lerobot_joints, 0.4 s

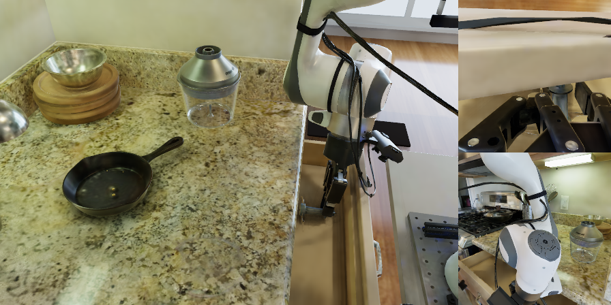R joints -9 27 -27 -151 71 145 -108, 255 -184 -113, 9 36 -93, -7 93 36, 33. Camera 315 467 517, 19 -77 -61, -97 -24 0
{"j1.pos": -9.4, "j2.pos": 26.9, "j3.pos": -27.4, "j4.pos": -150.8, "j5.pos": 70.8, "j6.pos": 145.0, "j7.pos": -108.2, "grip.pos": 38}

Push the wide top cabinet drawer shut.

{"j1.pos": -6.3, "j2.pos": 19.0, "j3.pos": -33.6, "j4.pos": -154.1, "j5.pos": 59.2, "j6.pos": 145.2, "j7.pos": -100.0, "grip.pos": 50}
